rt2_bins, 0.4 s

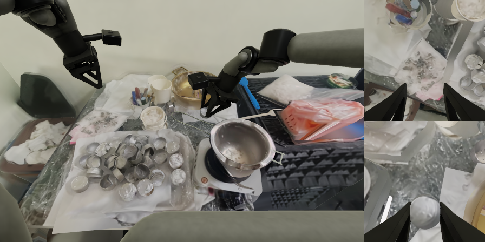R 474 -16 77, -10 43 -90, 94 34 6, 33. L 495 295 172, 9 -18 -98, -92 -39 -1, 43. Base. Camera 64 61 450, 70 0 -72, 0 -100 0

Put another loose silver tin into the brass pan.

0 182 140 156 144 124 56 168 128 128 128 128 128 128 133 128 128 128
